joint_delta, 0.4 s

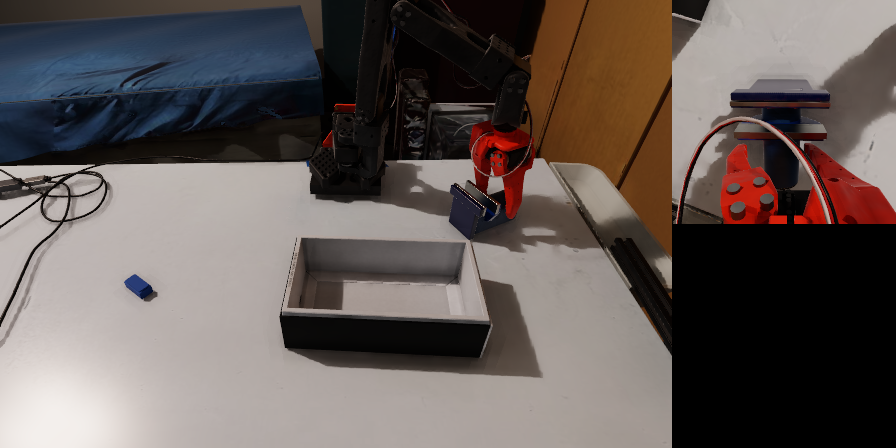R joints -74 3 23 61 -41, 60 189 35, 1 1 -100, -87 -50 -2, 43. Camera 503 28 362, -76 -7 -65, -7 100 -3

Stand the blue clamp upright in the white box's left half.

R498528525448495501
